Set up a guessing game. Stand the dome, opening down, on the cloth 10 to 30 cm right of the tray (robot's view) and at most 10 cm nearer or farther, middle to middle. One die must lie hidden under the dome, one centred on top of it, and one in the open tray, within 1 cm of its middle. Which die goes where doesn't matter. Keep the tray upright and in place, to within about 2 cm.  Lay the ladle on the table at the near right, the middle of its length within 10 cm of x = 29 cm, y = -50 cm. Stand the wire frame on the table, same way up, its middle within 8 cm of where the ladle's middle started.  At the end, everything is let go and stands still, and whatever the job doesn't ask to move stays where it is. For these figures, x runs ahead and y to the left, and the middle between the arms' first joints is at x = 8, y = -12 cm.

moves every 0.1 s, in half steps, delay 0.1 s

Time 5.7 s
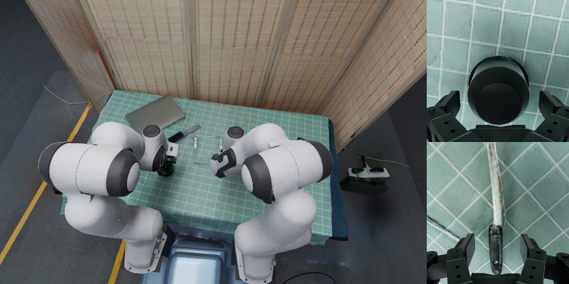C560 R530781374500600499557499418050e551629308 L448778372500600500494500400085e437626304

R501522502 L498520501
R501518502 L498520501
R501514502 L499516503
R501514502 L499514503
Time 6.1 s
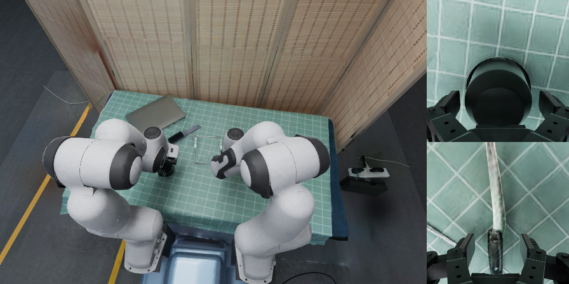C560 R530784374500600499557499418050e551630311 L448781372500600500494500400085e437626308

R501516502 L498514501
R500510504500502500460 L498508501
R499504503500502500460 L498504501
R499502503500500500460 L499500503500500500460
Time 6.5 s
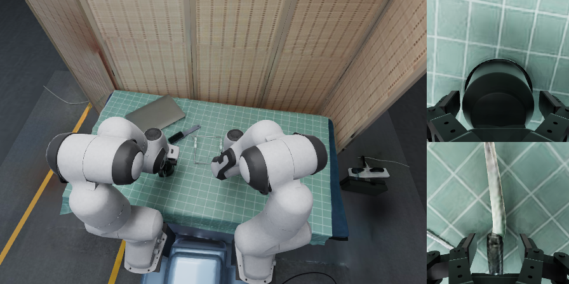C560 R530787374500600499556499417042e550631313 L448783372500600500494500400085e437627311

R500502500500500500463 L498502501500500500460
R502502499500500500472 L498502501500500500460
R500502500500500500481 L498502501500500500460
R502502499500500500482 L498502501500500500460
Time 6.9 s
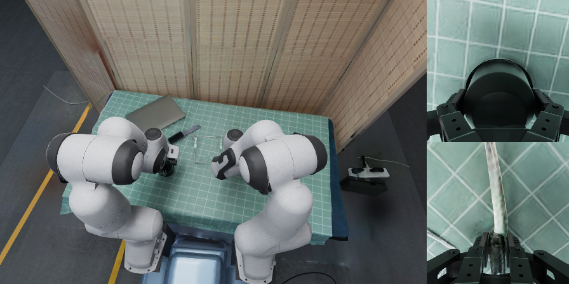C560 R530787374500600499556500417018e550632313 L448783372500600500494500400068e437627311

R500502500500500500482 L498502501500500500460
R500502500500500500482 L498502501500500500460
hold
R500482500 L498482501
R500460500 L498462501
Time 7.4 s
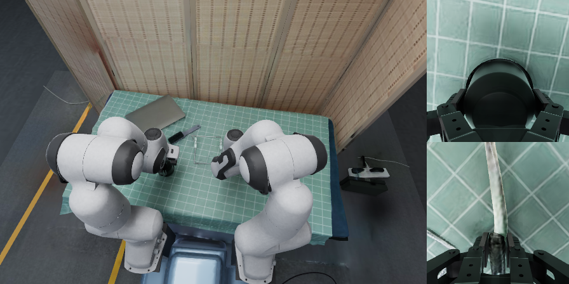C560 R530786374500600500556500417018e550631312 L448783372500600500494500400067e437627310

R502438499 L499440498
R502434496 L502434495
R502466496 L502462495
R501492497 L502488496
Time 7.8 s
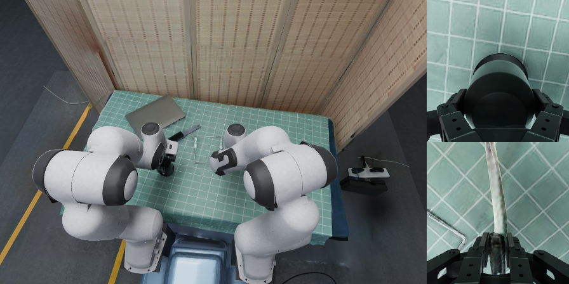C560 R530776375500600500556500417018e552627303 L447773373500600501494500400067e436625298

R499506498 L501504497
hold
hold
hold
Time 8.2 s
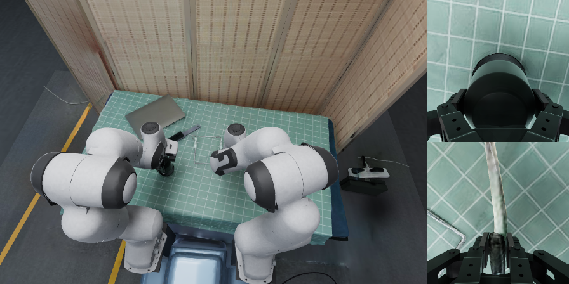C560 R530776374500600499556499417018e552627302 L447772373500600500494500400067e436624297

hold
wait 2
R527500487500514500490 L481498499
R553500477500528500490 L458496499
R568500470502534499490 L440494500
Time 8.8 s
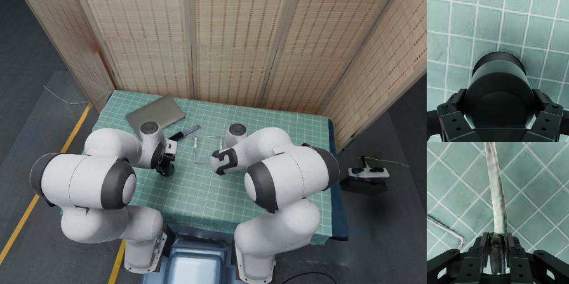C560 R533776373500600499550499413018e553627301 L445772373500600500494500400067e435624296

R557498475502536499490 L440494500
R546500476500536500490 L447496500
R549500477500536500490 L447496500
R550500479502536499490 L445496501
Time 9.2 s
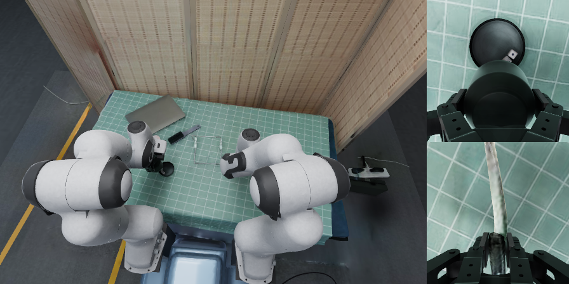C560 R545775368500600499525499403018e555626295 L434771373500600500494500400067e433624294

R545500479502536499490 L443494500
R544500480502538499490 L444494502
R544500480500538500490 L445494501
R545500482500536500490 L445494501
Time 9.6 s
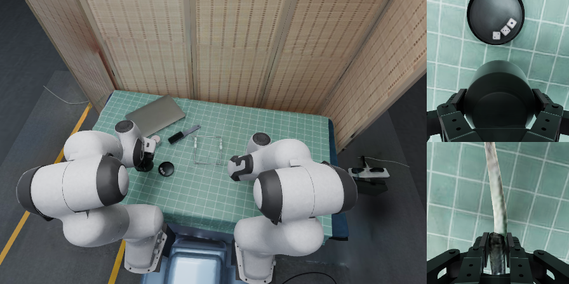C560 R555775363500600500497500400018e557625291 L422770373500600500494500400067e431624293

R544500480500536500490 L444496499
R544500480502536499490 L443496500
R545500479502536499490 L445496501
R547500478502536499490 L446496503
